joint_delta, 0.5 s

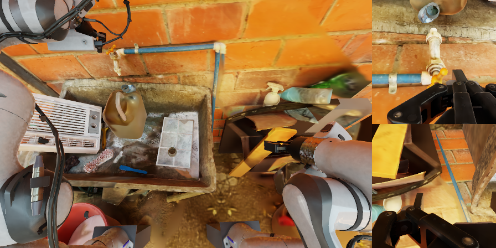R joints -4 -63 -6 -161 -3 126 -8, 347 -361 401, 48 -1 -88, 0 100 -1, 89. L joints -3 13 5 -77 -5 111 2, 714 318 500, 36 -4 -93, 1 100 -4, 0. Camera 143 8 950, 46 -5 -89, -3 -100 5

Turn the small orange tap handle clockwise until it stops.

L505618499703489423487499
